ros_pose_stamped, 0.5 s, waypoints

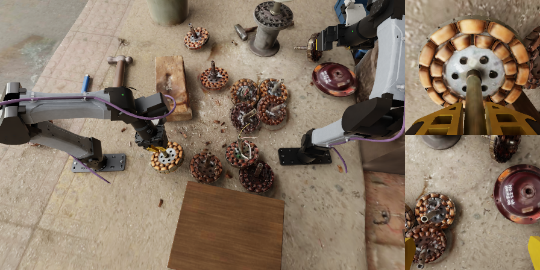R 273 -442 304, 48 0 -88, 1 -100 0, 93. L 11 147 111, -25 -28 -93, -3 -96 29, 15. Camera -283 12 844, 42 -2 -91, -4 -100 0
right_pose: {position: {x: 0.2731, y: -0.4425, z: 0.3035}, orientation: {x: -0.969, y: -0.003, z: -0.247, w: 0.001}}
right_gripper: {position: 0.0930}
left_pose: {position: {x: 0.0111, y: 0.1472, z: 0.1110}, orientation: {x: 0.981, y: -0.032, z: -0.124, w: 0.146}}
left_gripper: {position: 0.0147}

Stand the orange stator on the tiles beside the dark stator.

right_pose: {position: {x: 0.2730, y: -0.4424, z: 0.3035}, orientation: {x: -0.969, y: -0.003, z: -0.247, w: 0.001}}
left_pose: {position: {x: 0.0065, y: 0.1313, z: 0.1390}, orientation: {x: 0.970, y: -0.045, z: -0.140, w: 0.195}}
left_gripper: {position: 0.0007}
